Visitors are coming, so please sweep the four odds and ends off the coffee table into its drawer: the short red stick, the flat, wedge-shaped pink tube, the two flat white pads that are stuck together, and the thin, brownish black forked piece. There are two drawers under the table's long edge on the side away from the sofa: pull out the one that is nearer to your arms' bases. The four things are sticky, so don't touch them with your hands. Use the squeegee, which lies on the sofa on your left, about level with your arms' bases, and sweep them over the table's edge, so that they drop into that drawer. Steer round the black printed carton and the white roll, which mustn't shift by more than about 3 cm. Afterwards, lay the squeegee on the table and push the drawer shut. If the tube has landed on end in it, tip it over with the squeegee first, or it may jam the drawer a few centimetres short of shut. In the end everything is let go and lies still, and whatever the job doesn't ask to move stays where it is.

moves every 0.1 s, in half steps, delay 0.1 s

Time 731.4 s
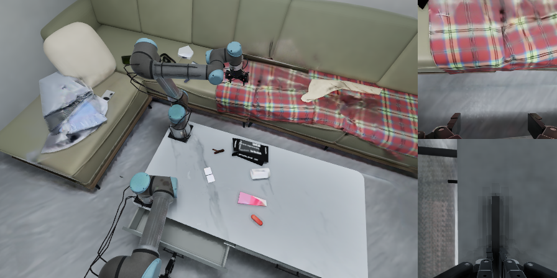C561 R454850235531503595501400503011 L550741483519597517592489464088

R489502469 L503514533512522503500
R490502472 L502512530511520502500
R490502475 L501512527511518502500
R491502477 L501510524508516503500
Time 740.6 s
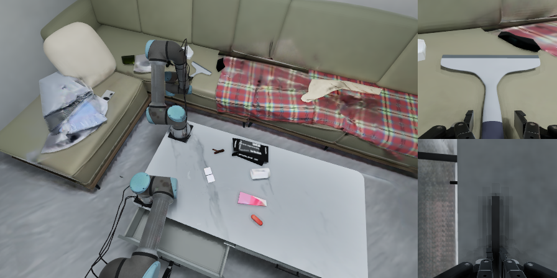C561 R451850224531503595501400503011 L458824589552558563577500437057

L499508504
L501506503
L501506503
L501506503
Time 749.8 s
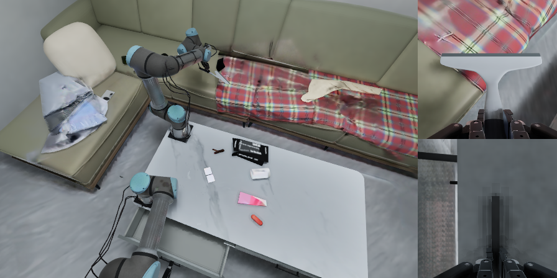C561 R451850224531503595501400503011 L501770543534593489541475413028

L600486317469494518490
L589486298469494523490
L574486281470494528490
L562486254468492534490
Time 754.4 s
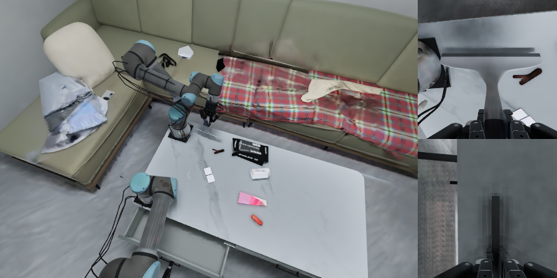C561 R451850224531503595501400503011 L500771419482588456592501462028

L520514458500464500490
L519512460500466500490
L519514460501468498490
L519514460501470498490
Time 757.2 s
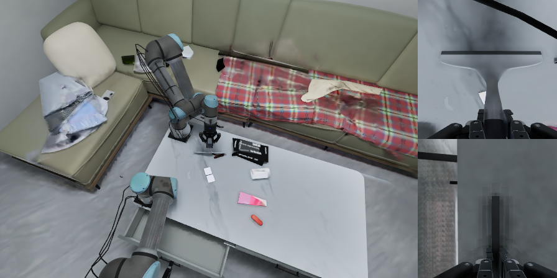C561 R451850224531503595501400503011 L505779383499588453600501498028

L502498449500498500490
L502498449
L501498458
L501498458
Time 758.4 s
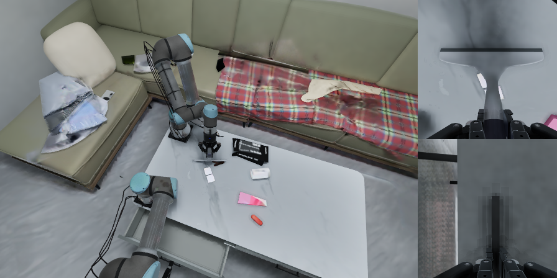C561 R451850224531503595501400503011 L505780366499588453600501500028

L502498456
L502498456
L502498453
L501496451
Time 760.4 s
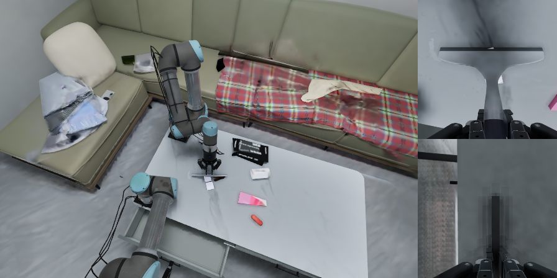C561 R451850224531503595501400503011 L505780339500588453600501500028

L502498453
L501498451
L501498448
L501496448498502499490
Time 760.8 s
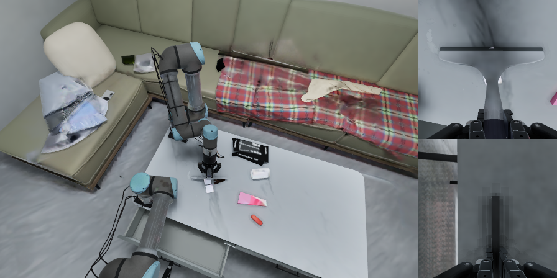C561 R451850224531503595501400503011 L505780334500588453600501500028

L502496446
L502496446
L502496456
L500498457500504500490
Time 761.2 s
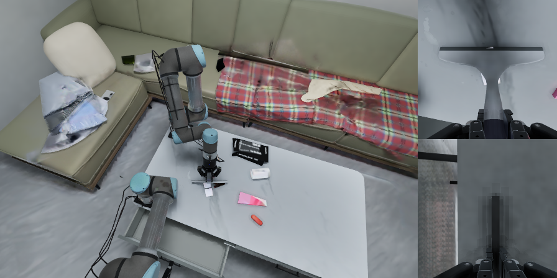C561 R451850224531503595501400503011 L505780328499588453600500500028

L498498456500506500490
L497498453500508500490
L496498452500508500490
L495498449500510500490
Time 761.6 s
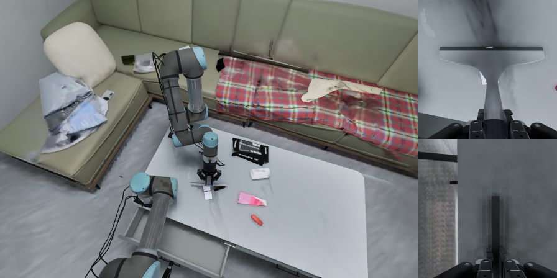C561 R451850224531503595501400503011 L505780323498588453600500497028

L495498449500510500490
L495498449500510500490
L495498449498510499490
L495498456498508499490
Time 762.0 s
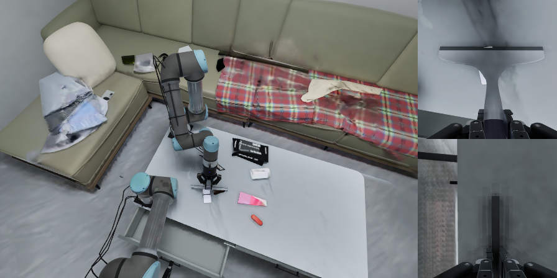C561 R451850224531503595501400503011 L504780317496588453600501493028

L495496456498508499490
L493496455498508499490
L493496452500508500490
L491498451500508500490
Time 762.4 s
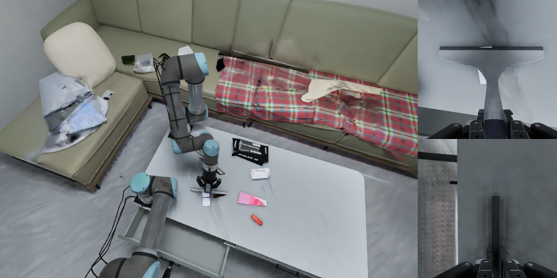C561 R451850224531503595501400503011 L504780312495588453599500490028

L492498450500508500490
L492498450500508500490
L491498449500508500490
L491498449500508500490
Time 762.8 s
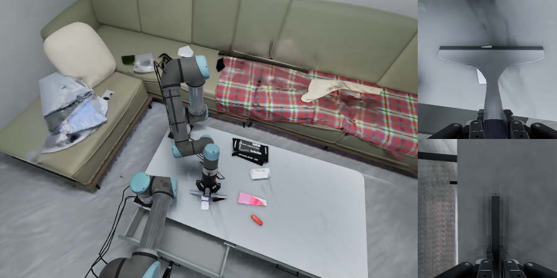C561 R451850224531503595501400503011 L503780306493588454599500487028

L492498457500506500490
L492498457500506500490
L492498457
L491498456500506500490
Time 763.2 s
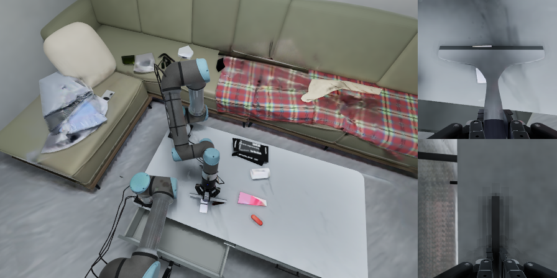C561 R451850224531503595501400503011 L501780301492588454599500484028

L488498452498506499490
L489498450498506499490
L488498449498506499490
L488498449500506500490
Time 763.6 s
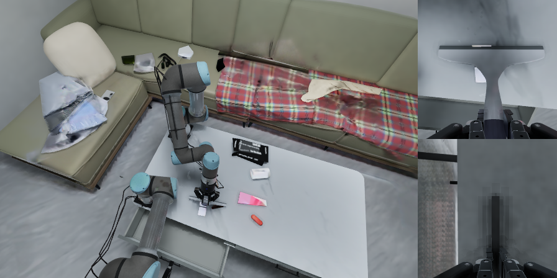C561 R451850224531503595501400503011 L500780296491588454598500481028

L488498449500506500490
L491498458
L491498458
L490498457500504500490
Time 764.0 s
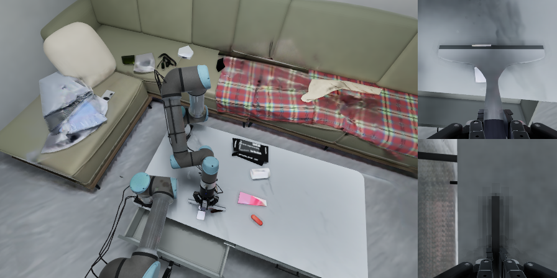C561 R451850224531503595501400503011 L499780290490588454598500479028

L489498455
L488498452500504500490
L487498451500504500490
L488498449499504502490
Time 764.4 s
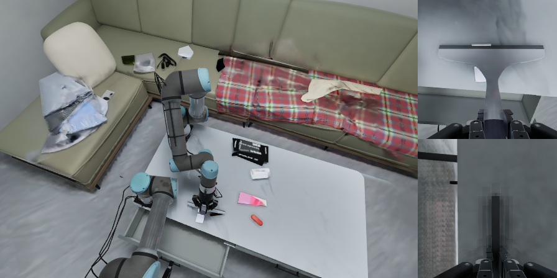C561 R451850224531503595501400503011 L498780285489589455597500478028

L488498449499504502490
L488498449498504499490
L490498457
L488498459498504499490
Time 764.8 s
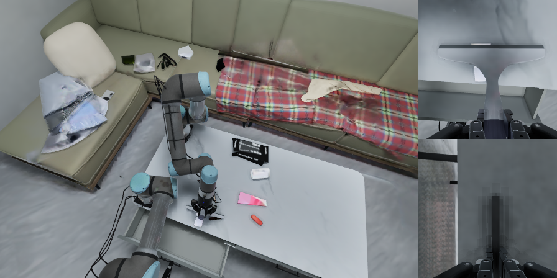C561 R451850224531503595501400503011 L496780279488588455597501476028

L490498457
L489498455
L488498452
L487498451
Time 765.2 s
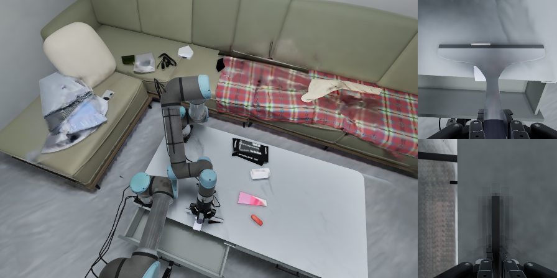C561 R451850224531503595501400503011 L495780274488588454597500475028

L487498451500502500490
L487498451
L487498451
L488498459
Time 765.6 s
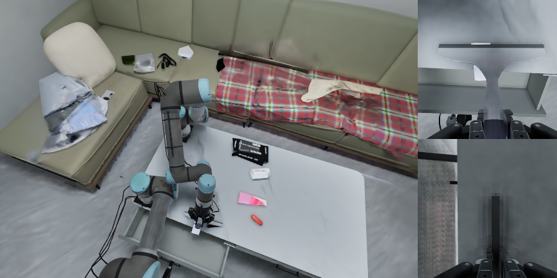C561 R451850224531503595501400503011 L493780269488588455597500474028

L488498459
L490498457
L489498455
L488498452
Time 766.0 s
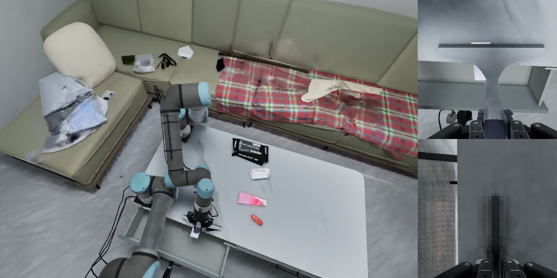C561 R451850224531503595501400503011 L492780264487588455596500474028

L488500452
L487500451
L487500451
L487498451
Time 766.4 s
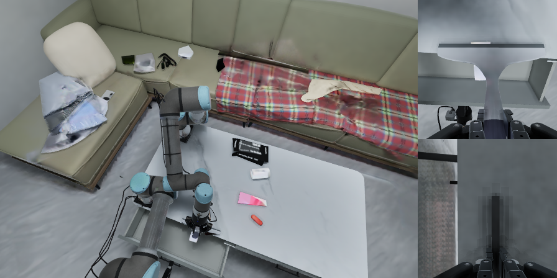C561 R451850224531503595501400503011 L490780258487588455596500474028

L490498460
L490496460
L492492461
L494480470
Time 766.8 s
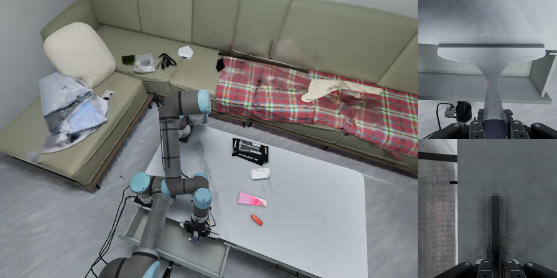C561 R451850224531503595501400503011 L489780253487588455596500474028

L495470478
L497460486
L498454492
L501450496
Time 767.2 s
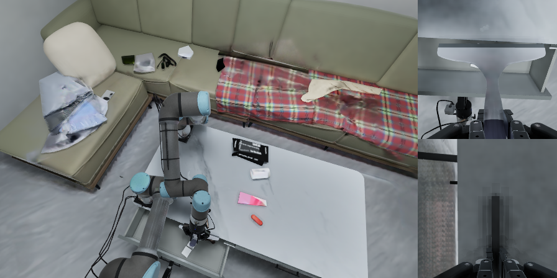C561 R451850224531503595501400503011 L488778251487588455596500474028

L499444497
L501444498
L501444498
L501452498
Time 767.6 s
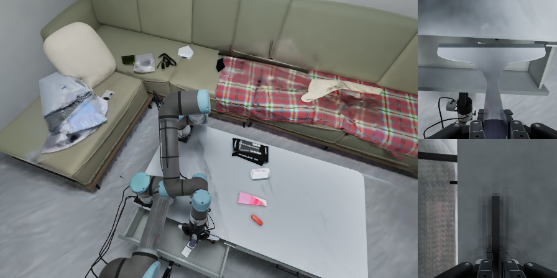C561 R451850224531503595501400503011 L488772250487588455596500474028

L501464498
L501476498
L499484497
L499488497
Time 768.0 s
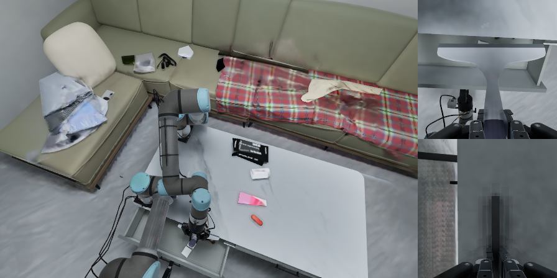C561 R451850224531503595501400503011 L488768250487588455596500474028

L499492497
L501494498
hold
hold
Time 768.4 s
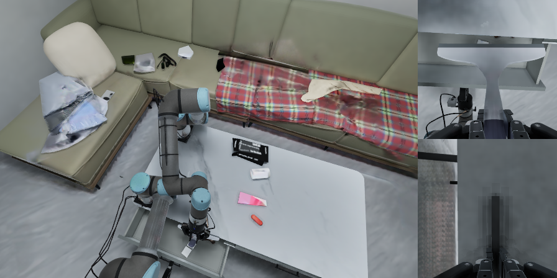C561 R451850224531503595501400503011 L488767250488588455596500474028

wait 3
L503504499500502500490
L510504499501506498490
L523506501503510495490
L538508501505516492490
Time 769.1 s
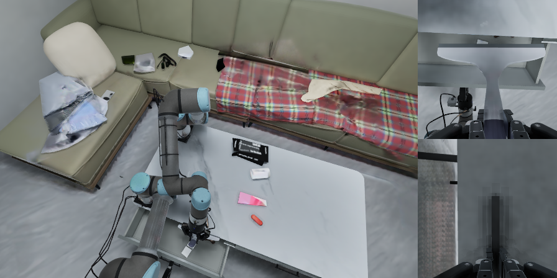C561 R451850224531503595501400503011 L488767250487588455596500473028

L556510503508522488490
L572512504510528485490
L587514506511534483490
L601514511514540483490
